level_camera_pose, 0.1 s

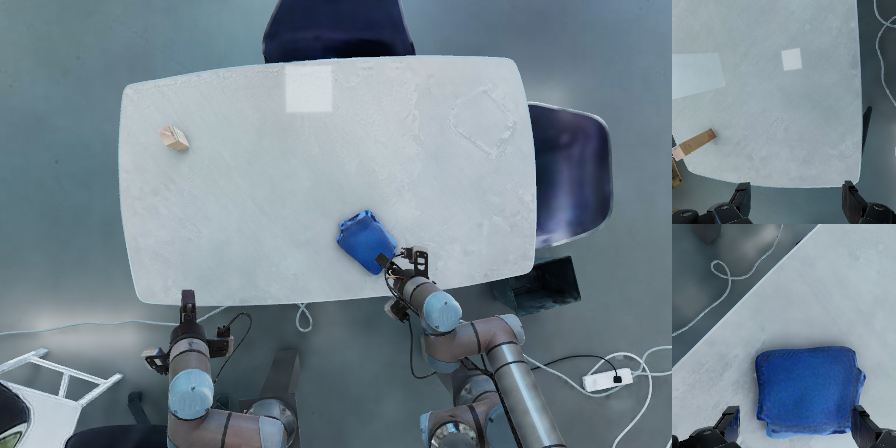R 164 1432 -108, -28 92 27, -68 -39 62, 87. L -324 1232 -185, -27 88 40, -13 38 -92, 75. Camera 2284, 2 100 0, 100 -2 0
R541858223472592527432461562087 L419808204473588540487538408075

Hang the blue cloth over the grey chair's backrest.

R537871226472592527434461564087
